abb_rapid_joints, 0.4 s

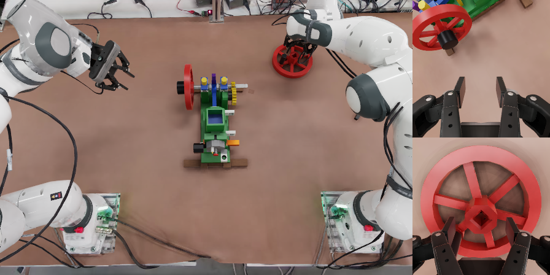R joints 29 46 -21 -84 19 127 27, 698 -367 65, -1 1 -100, -40 -92 0, 67. L joints 16 -21 -28 -139 -41 118 131, 423 320 300, -1 -42 -91, -86 47 -21, 43. Camera -47 30 1042, 33 2 -94, -1 -100 -3
T_ROB_R: MoveAbsJ [28.9,46.3,-20.7,-84.0,18.9,127.2,27.2], vmax, fine, tool0;
T_ROB_R: g_MoveTo 67.0;
T_ROB_L: MoveAbsJ [16.3,-21.3,-27.7,-138.8,-40.7,117.8,130.8], vmax, fine, tool0;
T_ROB_L: g_MoveTo 43.2;

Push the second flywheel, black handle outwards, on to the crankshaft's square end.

T_ROB_R: MoveAbsJ [28.6,47.9,-20.3,-83.8,19.3,128.5,26.9], vmax, fine, tool0;
T_ROB_R: g_MoveTo 66.9;
T_ROB_L: g_MoveTo 43.1;
